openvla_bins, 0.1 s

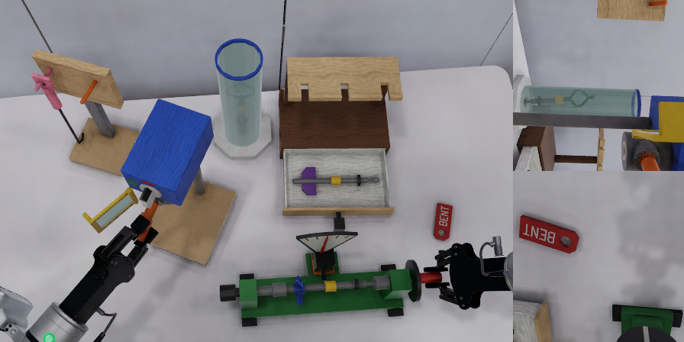R 265 158 822, -51 20 84, 6 98 -19, 16. L -152 82 739, 60 -74 29, -9 -43 -90, 32. Camera 914, 0 -39 -92

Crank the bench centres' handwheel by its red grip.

128 128 128 128 128 128 46 128 128 128 128 128 128 101
